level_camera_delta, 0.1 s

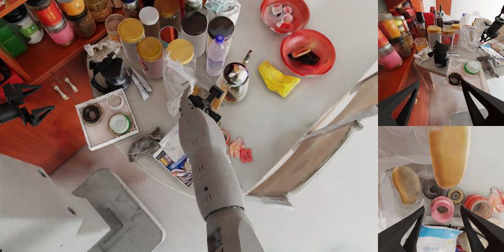R 55 981 348, 19 95 24, 77 0 -64, 74. L -472 886 379, 74 37 56, 60 0 -80, 89. Camera 1040, 0 95 30, 100 0 0

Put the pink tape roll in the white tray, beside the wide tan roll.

R499505499500500500493 L500500500
